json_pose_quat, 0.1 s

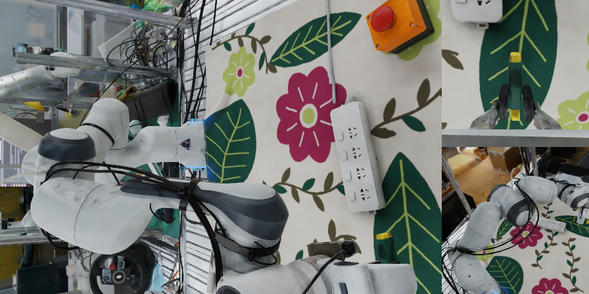R 680 -217 72, 1 1 -100, 97 25 1, 18. Camera 1058 -13 673, -83 0 -56, 56 0 -83
{"arm": {"position": [0.680, -0.217, 0.072], "rotation": [0.001, -0.614, -0.789, -0.008], "gripper": 0.018}}

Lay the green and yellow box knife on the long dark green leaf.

{"arm": {"position": [0.687, -0.225, 0.032], "rotation": [0.002, -0.614, -0.790, 0.001], "gripper": 0.002}}
